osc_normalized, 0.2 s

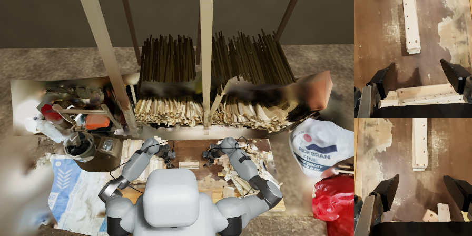R 431 -191 119, 0 42 -91, 100 0 0, 69. L 431 25 117, -2 -41 -91, -100 3 1, 70. Camera -95 -33 1542, 54 2 -84, 0 -100 -3

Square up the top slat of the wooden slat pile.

[-0.004, -0.122, 0.094, 0.187, 0.003, 0.000, -0.39, -0.003, 0.120, 0.096, -0.203, 0.008, 0.003, -0.40]
